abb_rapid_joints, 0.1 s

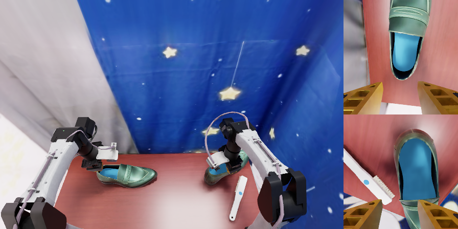R joints 9 101 85 -81 -3 -103, 288 -254 140, -13 3 -99, 92 38 -11, 40. L joints 0 91 85 -79 5 85, 297 296 189, 10 -9 -99, -99 -8 -9, 40. Camera -42 -27 900, 64 1 -77, -1 -100 -3
T_ROB_R: MoveAbsJ [9.4,100.9,84.9,-81.3,-2.7,-102.8], vmax, fine, tool0;
T_ROB_R: g_MoveTo 40.2;
T_ROB_L: MoveAbsJ [0.0,90.8,85.1,-79.0,5.4,85.5], vmax, fine, tool0;
T_ROB_L: g_MoveTo 39.7;

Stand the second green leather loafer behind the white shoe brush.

T_ROB_R: MoveAbsJ [9.3,100.2,81.5,-78.6,-2.5,-103.0], vmax, fine, tool0;
T_ROB_R: g_MoveTo 39.7;
T_ROB_L: g_MoveTo 40.0;
